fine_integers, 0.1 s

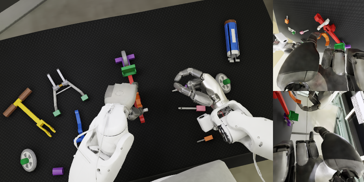R 439 -114 164, 40 92 1, -83 36 42, 9, tips -38 -88 192, -37 -103 192, -20 -77 100, 0 -78 94, 18 -84 82. L 420 18 105, 0 -25 -97, 100 2 0, 47, tips -48 69 196, -47 128 197, -22 77 101, -3 78 96, 16 84 85. Camera 239 62 940, 25 -6 -97, -24 -97 0
43918,-11377,16376,-6031,15886,12333,910,-3839,-8780,19169,-3677,-10276,19167,-2016,-7698,10020,-47,-7843,9431,1765,-8432,8194,41975,1809,10499,20656,21087,-2613,4672,-4759,6950,19607,-4711,12800,19704,-2214,7693,10141,-345,7839,9608,1598,8370,8492

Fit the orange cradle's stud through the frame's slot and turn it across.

43909,-11373,16370,-6030,15893,12343,1004,-3839,-8782,19168,-3675,-10270,19164,-2016,-7698,10020,-49,-7845,9428,1767,-8428,8198,41906,1877,10330,20589,21119,-2712,0,-4757,6948,19607,-4708,12796,19704,-2214,7693,10141,-349,7843,9600,1598,8370,8492
